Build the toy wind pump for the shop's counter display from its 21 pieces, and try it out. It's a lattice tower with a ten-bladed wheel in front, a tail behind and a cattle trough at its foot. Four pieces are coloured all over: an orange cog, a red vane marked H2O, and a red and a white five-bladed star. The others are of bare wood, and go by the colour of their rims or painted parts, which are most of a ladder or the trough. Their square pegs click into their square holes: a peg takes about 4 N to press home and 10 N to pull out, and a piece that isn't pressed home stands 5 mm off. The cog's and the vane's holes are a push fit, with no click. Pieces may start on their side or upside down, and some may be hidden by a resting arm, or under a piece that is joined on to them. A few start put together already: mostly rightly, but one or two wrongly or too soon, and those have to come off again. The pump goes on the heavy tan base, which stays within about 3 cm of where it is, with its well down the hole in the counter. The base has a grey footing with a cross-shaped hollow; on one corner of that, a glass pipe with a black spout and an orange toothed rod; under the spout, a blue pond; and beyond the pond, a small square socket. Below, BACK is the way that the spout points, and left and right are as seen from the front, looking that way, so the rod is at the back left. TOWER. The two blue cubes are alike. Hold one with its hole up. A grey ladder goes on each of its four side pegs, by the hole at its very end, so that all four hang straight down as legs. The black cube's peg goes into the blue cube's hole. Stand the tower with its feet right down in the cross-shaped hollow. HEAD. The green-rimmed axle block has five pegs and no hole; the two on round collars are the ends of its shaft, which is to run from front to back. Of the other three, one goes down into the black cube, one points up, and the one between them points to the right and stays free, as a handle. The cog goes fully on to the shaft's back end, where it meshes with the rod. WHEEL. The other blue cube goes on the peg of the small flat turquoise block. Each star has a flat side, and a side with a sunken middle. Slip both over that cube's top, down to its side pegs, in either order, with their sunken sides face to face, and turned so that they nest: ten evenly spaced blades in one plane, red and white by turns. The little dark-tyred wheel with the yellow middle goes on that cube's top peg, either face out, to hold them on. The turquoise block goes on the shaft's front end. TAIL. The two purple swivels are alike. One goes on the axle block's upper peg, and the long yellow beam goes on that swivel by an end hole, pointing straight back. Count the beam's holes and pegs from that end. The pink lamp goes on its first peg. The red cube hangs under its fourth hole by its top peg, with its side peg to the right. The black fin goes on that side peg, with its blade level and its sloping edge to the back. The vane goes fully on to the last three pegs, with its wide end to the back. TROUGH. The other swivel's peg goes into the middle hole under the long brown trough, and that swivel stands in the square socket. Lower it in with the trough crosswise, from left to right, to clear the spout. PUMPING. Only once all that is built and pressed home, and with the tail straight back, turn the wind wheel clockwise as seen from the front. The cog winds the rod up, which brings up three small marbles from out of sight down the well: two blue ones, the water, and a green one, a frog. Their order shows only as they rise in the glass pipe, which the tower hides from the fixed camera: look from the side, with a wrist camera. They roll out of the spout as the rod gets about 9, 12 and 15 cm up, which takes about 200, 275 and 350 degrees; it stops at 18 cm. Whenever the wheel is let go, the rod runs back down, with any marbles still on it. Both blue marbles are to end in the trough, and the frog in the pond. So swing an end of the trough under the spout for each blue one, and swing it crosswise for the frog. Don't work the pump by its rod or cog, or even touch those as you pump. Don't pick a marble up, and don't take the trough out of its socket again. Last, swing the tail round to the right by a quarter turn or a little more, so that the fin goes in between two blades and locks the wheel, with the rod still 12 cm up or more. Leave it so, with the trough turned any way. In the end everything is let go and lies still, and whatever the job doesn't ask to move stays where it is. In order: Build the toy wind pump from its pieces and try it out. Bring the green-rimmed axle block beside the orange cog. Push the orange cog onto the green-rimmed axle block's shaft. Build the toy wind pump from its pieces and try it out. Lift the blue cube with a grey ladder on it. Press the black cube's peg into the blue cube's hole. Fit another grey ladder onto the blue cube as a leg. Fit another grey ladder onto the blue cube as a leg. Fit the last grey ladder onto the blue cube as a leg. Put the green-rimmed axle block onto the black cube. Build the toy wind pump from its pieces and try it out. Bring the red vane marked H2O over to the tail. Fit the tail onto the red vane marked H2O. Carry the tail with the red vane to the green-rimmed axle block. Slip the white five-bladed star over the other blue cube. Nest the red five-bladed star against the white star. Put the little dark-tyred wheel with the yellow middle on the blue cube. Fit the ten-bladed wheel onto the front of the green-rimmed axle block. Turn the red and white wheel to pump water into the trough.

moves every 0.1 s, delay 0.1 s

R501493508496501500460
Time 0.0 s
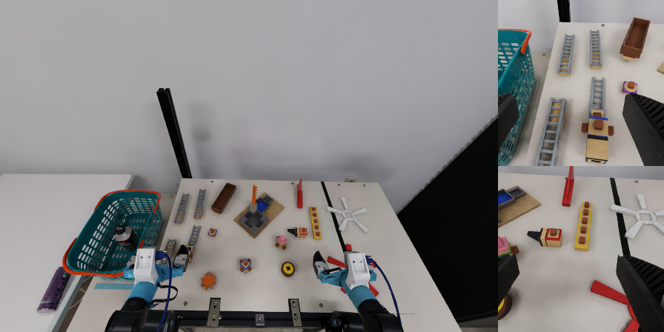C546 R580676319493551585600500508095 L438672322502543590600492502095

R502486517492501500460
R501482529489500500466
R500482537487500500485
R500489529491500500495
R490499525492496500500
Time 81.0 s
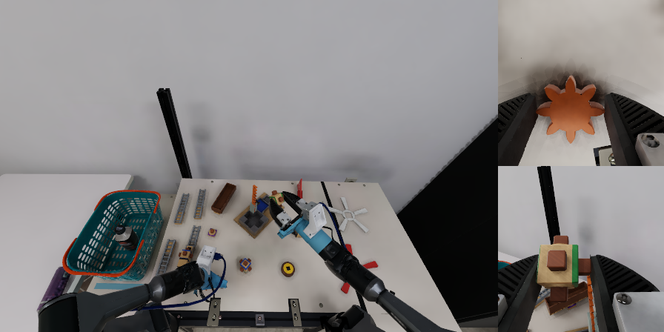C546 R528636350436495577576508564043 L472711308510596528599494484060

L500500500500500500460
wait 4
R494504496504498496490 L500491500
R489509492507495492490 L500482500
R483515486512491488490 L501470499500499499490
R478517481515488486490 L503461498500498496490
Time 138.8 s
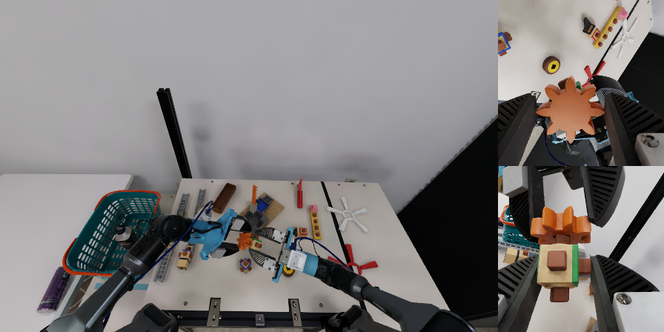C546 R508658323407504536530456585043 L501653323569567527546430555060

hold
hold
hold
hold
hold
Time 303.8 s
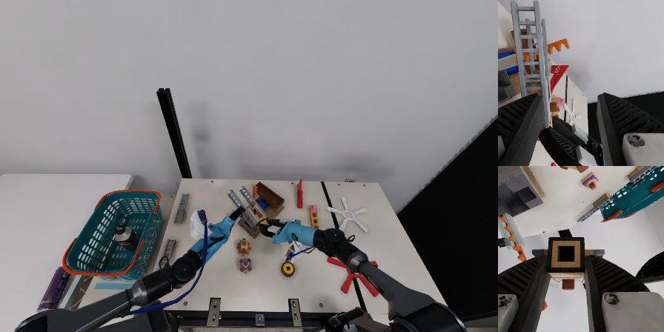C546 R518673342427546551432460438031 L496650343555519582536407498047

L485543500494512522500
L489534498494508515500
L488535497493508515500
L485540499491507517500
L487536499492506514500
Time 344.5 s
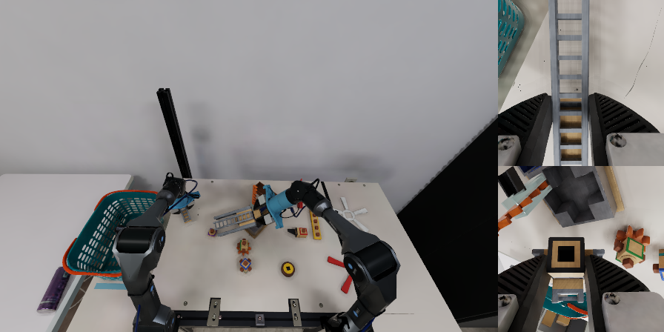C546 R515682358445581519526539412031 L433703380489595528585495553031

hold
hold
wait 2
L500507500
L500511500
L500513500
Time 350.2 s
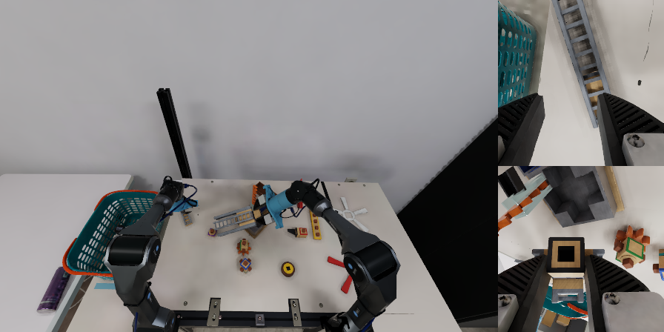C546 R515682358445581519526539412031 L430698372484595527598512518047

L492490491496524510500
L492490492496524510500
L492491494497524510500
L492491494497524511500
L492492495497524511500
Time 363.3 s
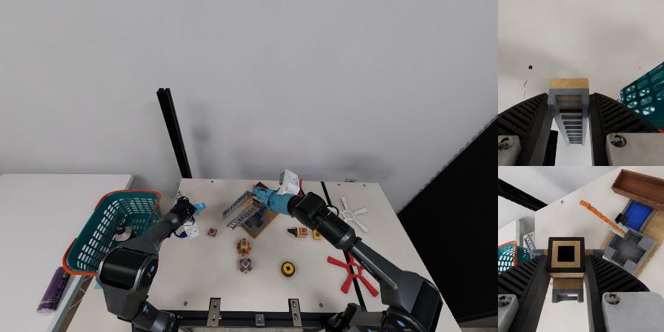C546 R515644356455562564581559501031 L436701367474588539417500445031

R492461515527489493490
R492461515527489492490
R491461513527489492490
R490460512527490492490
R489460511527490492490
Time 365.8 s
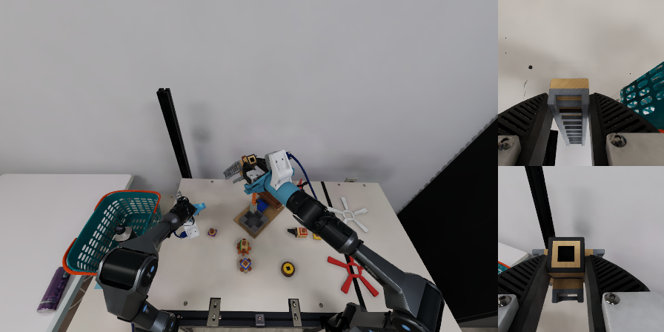C546 R507613365444520580583507556031 L436701367474588539417500445031

R495499502
R495500502
R496500502
R495500502
R495500502
R495499502
R495499502
R495500502
R495500502
R495500502
R495499502
R495500502
R495500502
R495500502
R495499502
R495500502
R496500502
R496499501
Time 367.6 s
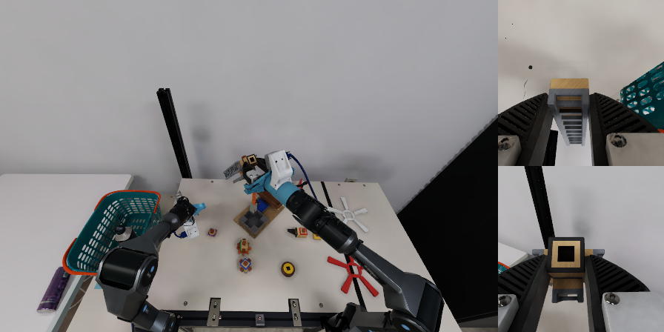C546 R507613365444520581583506556031 L436701367474588539417500445031

R496499501
R496499501
R492492502508496496490
R488485502515493493490
R485480502521492490490 L499496501501499500490
R485477501524492489490 L499492501503499499490
R486479501524492488490 L496478501509496496490
R486481501524492488490 L494466501514494494490
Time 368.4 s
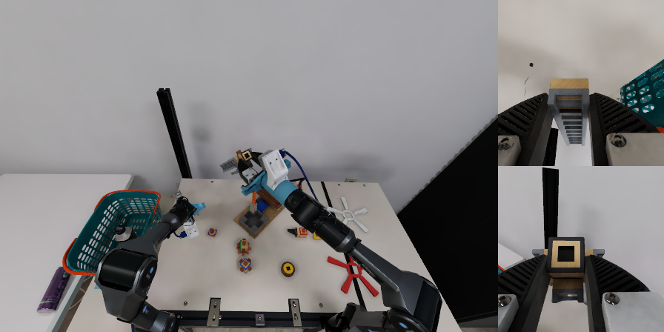C546 R502605365438509578576483562031 L435699367474587541417502444031

R489489501517495491490 L495472502512494495490
R490491500516495491490 L497469504514495494490
R490491500516495491490 L497464505516495493490
R490493500514495492490 L497467505515496494490
R490495500516495491490 L499463505517496494490
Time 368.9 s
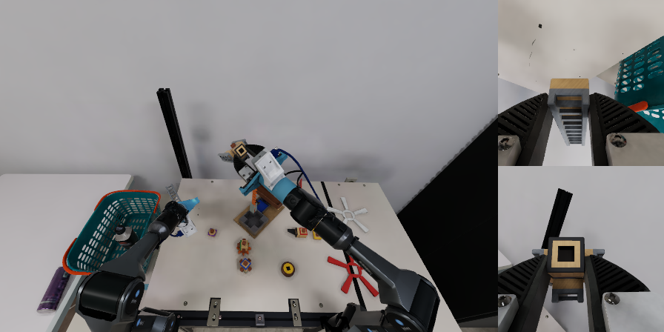C546 R498600364433500574568460562031 L433686366478581554423520439031

R489494499517495490490 L500460505518497493490
R491496499515496491490 L500465505516497494490
R490497498516496491490 L501462505517498493490
R490497498517495490490 L503459504519499493490
R492499499515496491490 L503463504517500494490
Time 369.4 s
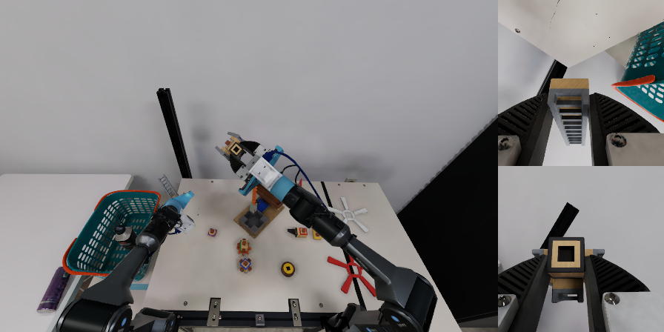C546 R494597363428494569558439555031 L433672366482570569429539442031

R492500498515496492490 L505461504518500493490
R491502498516495491490 L507458503519501493490
R492503498514496491490 L507462502517501494490
R492505498513495492490 L509459502518502493490
R492506497515495490490 L511457501519503493490
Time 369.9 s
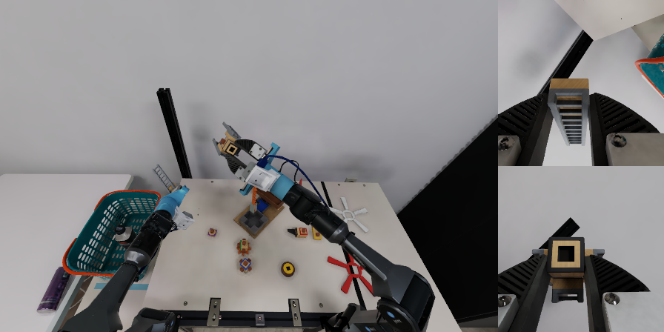C546 R492595361423489563548424545031 L435659366487554583434557452031

R493506498514496491490 L511461501517504493490
R493507497515496491490 L514459499517505493490
R494508497516496491490 L516457498518506493490
R495508498514496492490 L515462497516505493490
R496510497514496491490 L518460496517507492490
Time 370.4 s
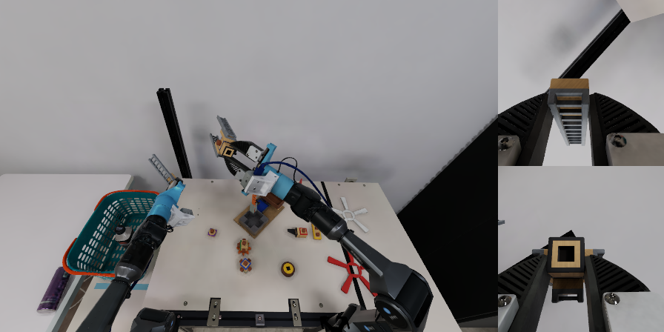C546 R489595359418486555535411529031 L438644365494536593438572468031

R496510497515495491490 L520458494518508492490
R496510497514496492490 L520462495516508493490
R497512497515496492490 L522461493516509492490
R499513496516496491490 L525461491516511492490
R499512497514496492490 L524465491514510493490
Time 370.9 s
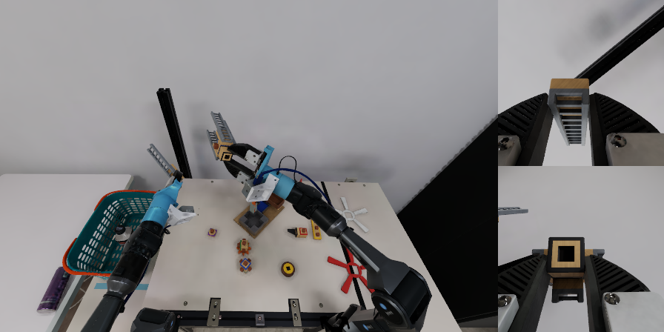C546 R488596356413484547524403511031 L444631363506517598444582489031

R500513497514496492490 L527464489514512492490
R501514496515495492490 L529464487515513491490
R502514497513496493490 L527468488513512492490
R504515496515495493490 L530468486512514490490
R505516495517495493490 L532468484512515489490
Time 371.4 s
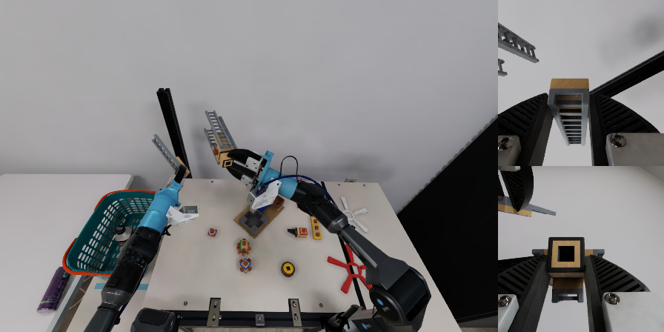C546 R489599353409484538513401492031 L452619359520500598453588509031

R505514497514496494490 L527474486510513491490
R506514497513496495490 L528477486508515489490
R506513497512497495490 L527480486506515489490
R507513497511497495490 L527481486506515489490
R504511499507498497490 L519486490504511493490
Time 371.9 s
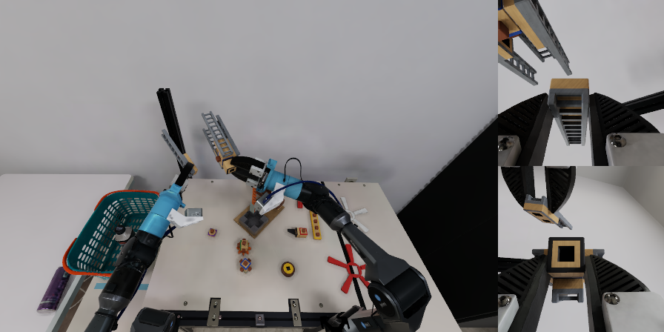C546 R491602350406485529507404472031 L462612354535487593468591524031

R503509501504499498490 L518489492503511492490
R502508502 L517491492501511491490
R502508504501500499490 L517491492501511492490
R502508504 L515493494501510493490
R502507504 L513494495501508494490
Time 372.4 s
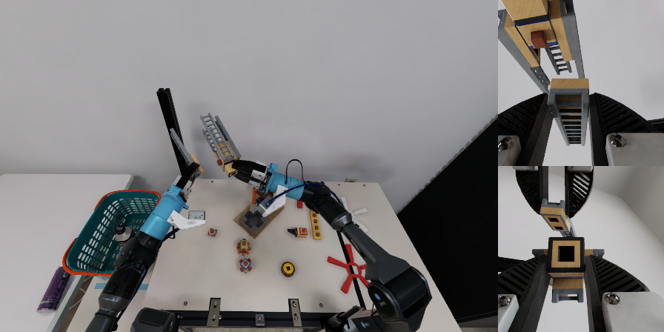C546 R492603349405485527505406466031 L467609351544483588480594529031

R502507504 L513496496499509493490
R502506504 L513498497497510491490
R501506504 L514499497497511490490
R501506504 L511500499497508493490
R501505504 L509500500498506495490
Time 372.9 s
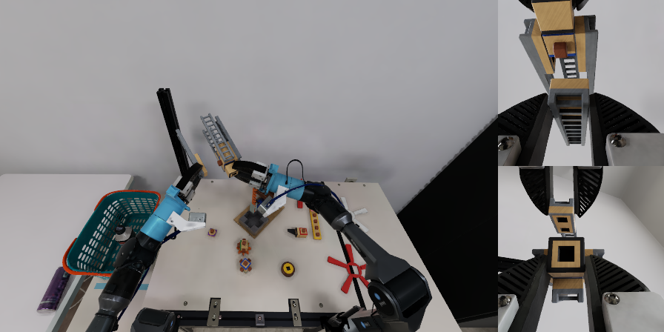C546 R492603349405485527505406466031 L471608348550480584492596528031

R501505504 L506500501499504497490
R501505504 L505500501499503498490
R501505504 L505500501499503498490
R501505504 L504500502499503498490
R501505504 L504500502
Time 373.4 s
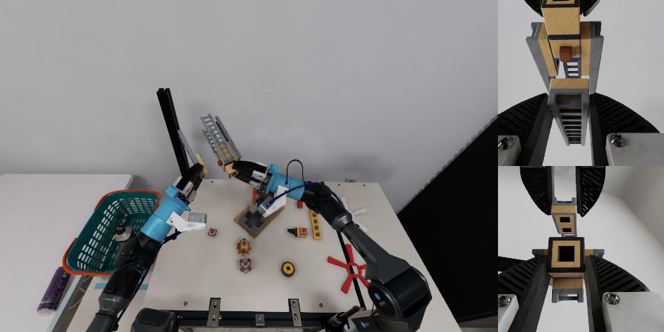C546 R493604349405485527505406466031 L471608348551479584494596528031

R500504503 L504500501
R500502502 L505500501
L505500501
L504500501
L504500502
L504500502
L504500502
L504500501
L504500501
L505500501
L505500502
L505500502
L504500502
L503500502
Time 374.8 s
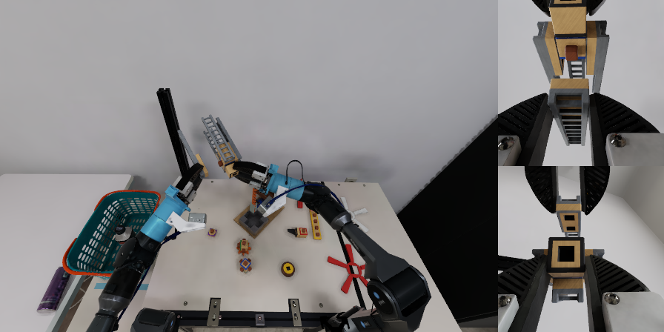C546 R493605350405486527505406467031 L471607348551479583494596528031

L503500502
L504500502
L505500501
L505500501
L504500502
L503500502
L509499505
L514498507499503499490
L513498508
L511496509
L510494508
L510494508
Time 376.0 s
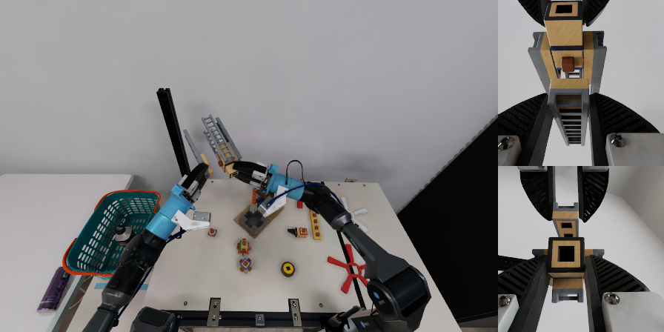C546 R493605350405486527505406467031 L475608350552481583493596527031

L510494507
L509495506
L508495506
L508495506
L507494505
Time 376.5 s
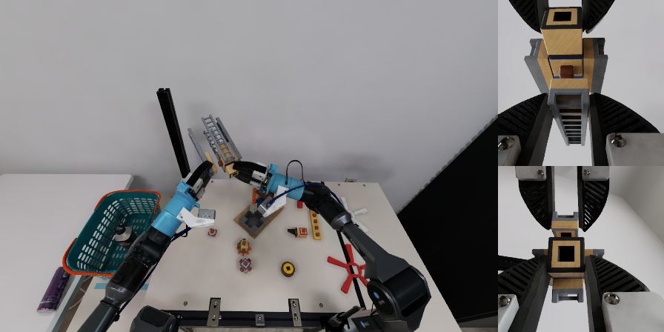C546 R493605350405486527505406467031 L477608351552481583493596526031

L506494503
L504495503
L504494502
L504494502
L504494502
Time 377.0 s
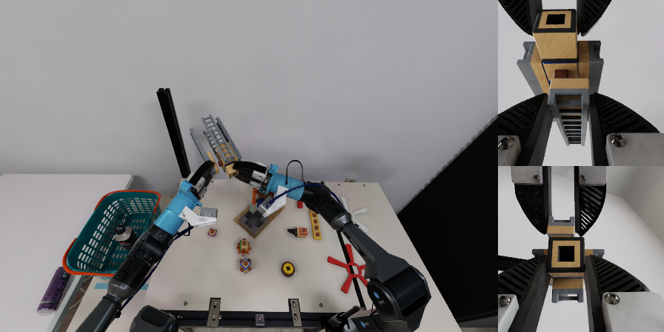C546 R493605350405486527505406467031 L478609352552482583493596525031

L504494502
L504494502
L504494502
L504494502
L504494502
L504494502
L504494502
L504494502
L504494502
L504495502
L504495502
L503496501
L503495501
L503495501
L503496500
L503496500
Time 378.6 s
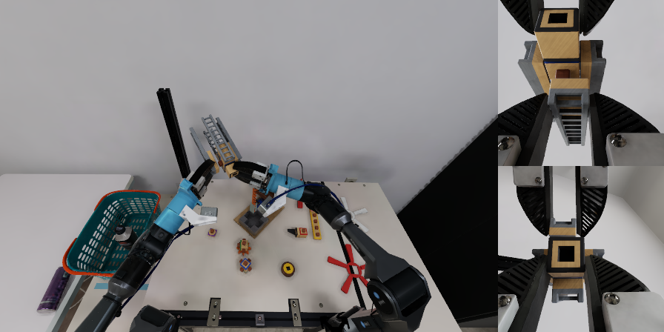C546 R493605350405486527505406467031 L478608353552482583493596525031

L503496500
L503497501
L503496501
L503495499
L503493498
L503494498
L502494498
L502494498
L502494498
L502494498
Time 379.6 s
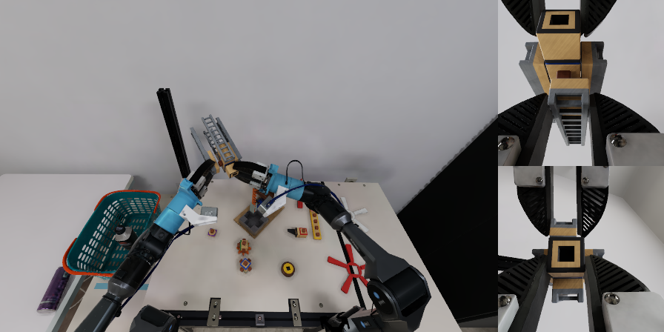C546 R493605350405486527505406467031 L478608353552482583494597525031

L502494498
L502494498
L501494498
L501494498
L501493498
L501494498
L501493498
L501494498
L501494498
L501494498
L501494498
L501494498
L501493498
L501494498
L501494498
L501493498
L501494498
L501493498
L501493498
L501494498
L501494498
L501494498
L501493498
L501493498
L501493498
L501493498
L501494498
L501495498
L501497498
L501497499
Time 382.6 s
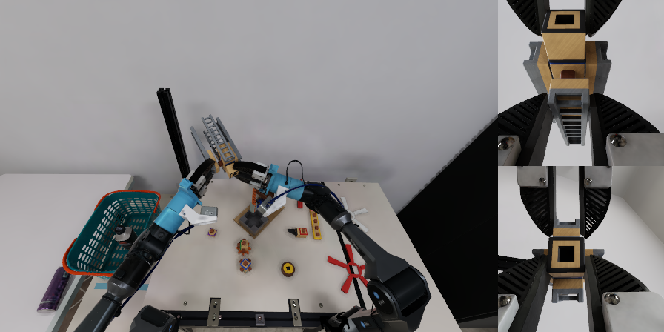C546 R493605350405486527505406467031 L478607352552481583494597525031

L501497499
L501497499
L501498499
L501498499
L501498499
L501498499
L501498499
L501498499
L501498499
L501498499
L501498499
L501498499
L501498499
L501498499
L501498499
L501498499
L501498499
L501499499
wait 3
L502499500
L503499500
L503499501
L502499502
L502500503
L503501504500499500490
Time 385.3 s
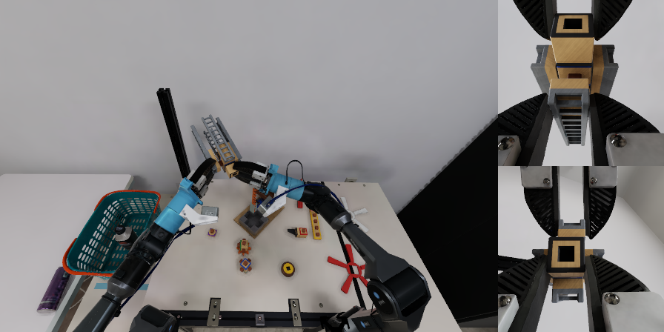C546 R493605350405486527505406467031 L480606352553480582495596527031

L503503506
L502504507
L502504507
L503504506
L503504506
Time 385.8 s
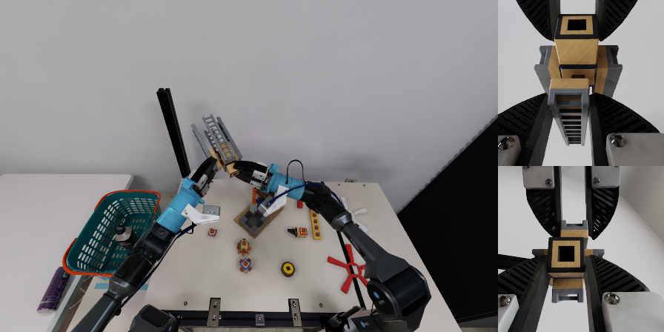C546 R493605350405486528505406467031 L480605352553479582495596528031

L503504506
L503504505
L502504505
R499500498 L502505505
R499500498 L502505504
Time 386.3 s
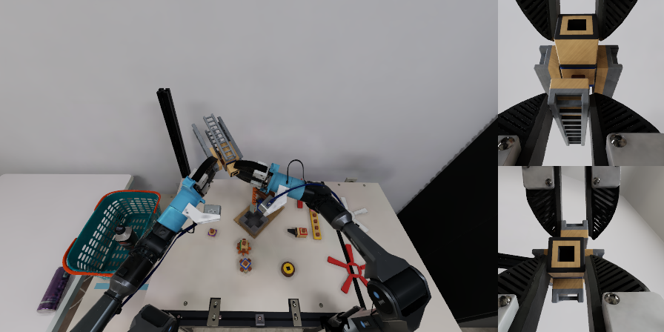C546 R493605351405486528505406467031 L480605353552479583495596528031

R499500498 L502504504
R499500498 L502505505
R499500498 L502504505
R499500498 L502504504
L502504504
L502505504
L502505505
L502504505
L502505504
L502504504
L502505505
L502505505
L502504504
L502504504
L502504504
L502504504
L502504504
L502504504
L502505504
L502504504
L501505504
L500505504
L498505504
L497505504
L499506503
L501508501
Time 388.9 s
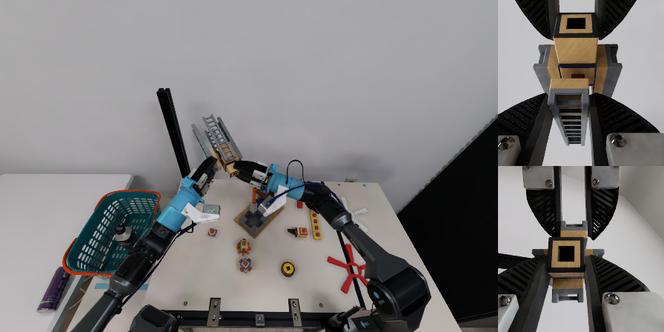C546 R493605351405486528504405468031 L480605353553480583495596527031

L500507503
L499506505
L499507504
L501509503
L501509504
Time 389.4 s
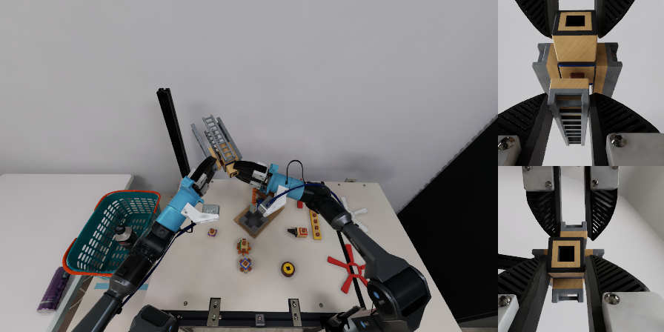C546 R493605350405486528504405468031 L480605353552479583495596528031

L500509505
L500508504
L501507503
L503507504
L504506504
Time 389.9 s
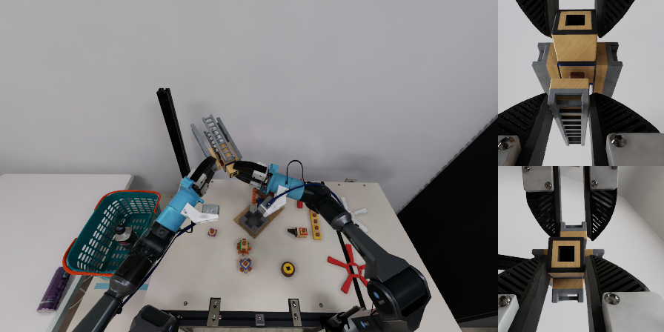C546 R493605350405486528505405468031 L479605353552479582495596528031

L503506505
L502507505
L502506504
L503506504
L503507505
L502507505
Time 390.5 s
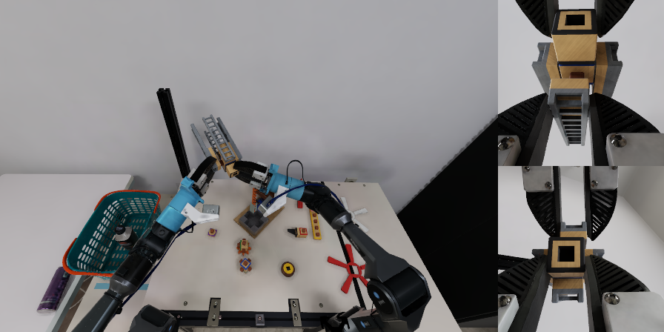C546 R493605350405486528505406468031 L480605353552479583495596528031

L502506504
L502506504
L502507505
L502507505
L502506505
L502506504
L502507505
L502507505
L502506504
L502506504
L502507505
L502507505
L502507505
L502506505
L502506504
L502505503
L502505503
L502505503
L502505503
L502506503
L502507502
L502507502
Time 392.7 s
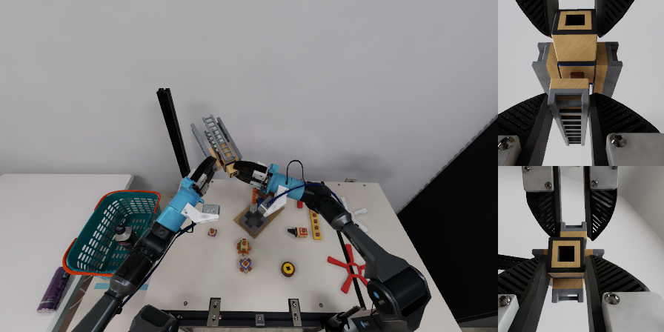C546 R493605350405486528505406468031 L480605353552478583495596528031

L502510502
L503509501
L504507499
L503505499
L504505500
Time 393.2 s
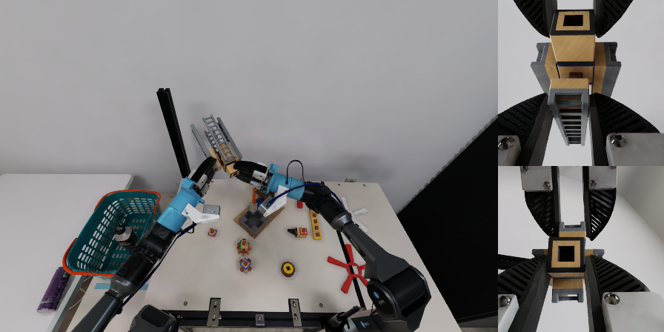C546 R493605350405486528505406468031 L480606353552478583495596528031

L503505502
L502504504
L501505505
L500504505
L500505504
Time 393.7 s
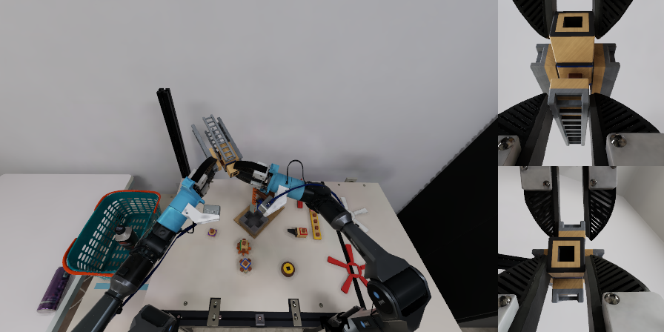C546 R493605350405486528504406468031 L480606353552479583495596528031

L500506504
L501507502
L502507500
L502506499
L503506498
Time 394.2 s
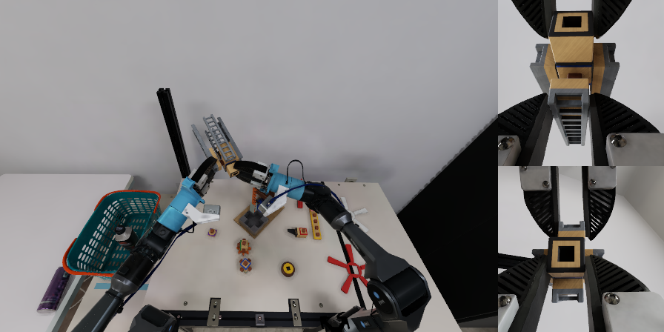C546 R493605351405486528504405468031 L480606353552478583495596528031

L503507501
L502506503
L502506503
L502506502
L501506502
